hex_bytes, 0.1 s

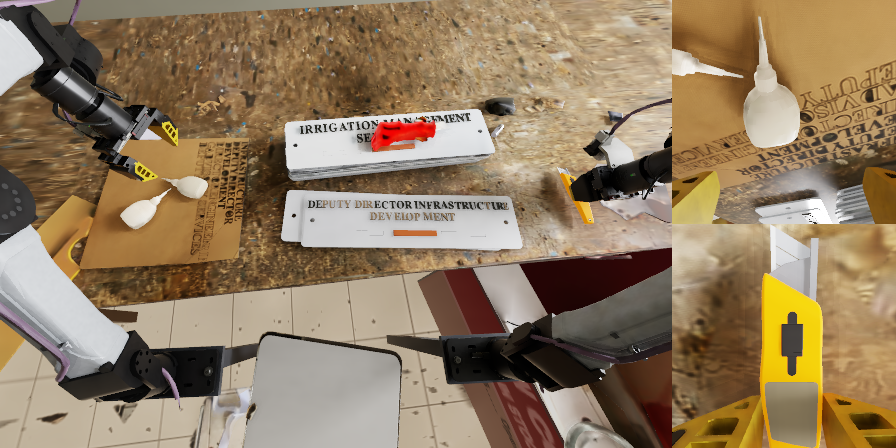R 555 526 284, -5 98 18, 99 2 15, 27. L -352 458 325, 30 95 -6, 32 -4 95, 76. Camera 557, 1 93 37, 100 -1 0

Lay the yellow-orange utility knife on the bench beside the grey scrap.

8038047F8800800800C3D8038027FD81080280D320
